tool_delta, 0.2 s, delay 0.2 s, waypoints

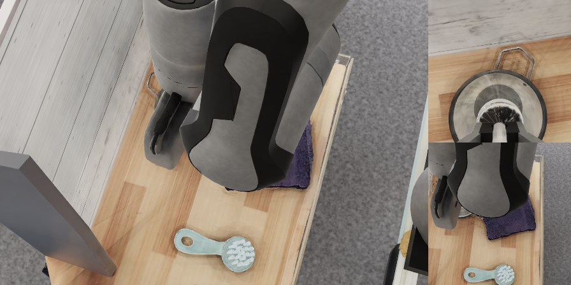R -20 755 312, 0 100 0, 42 0 91, 10. Camera 804, 0 94 33, 100 0 0

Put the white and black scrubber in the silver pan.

R502499510500500500521
